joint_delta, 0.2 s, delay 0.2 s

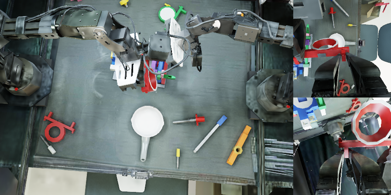R joints -15 -8 16 42 39 150, 26 11 296, -24 78 -59, -95 -5 32, 8. L joints -1 5 -20 -16 79 -8, -65 15 328, -27 -40 -88, -95 -4 31, 8. Camera -272 -11 1031, 23 1 -97, 7 -100 0

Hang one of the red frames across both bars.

R500500500499500500510 L500500500499499500492
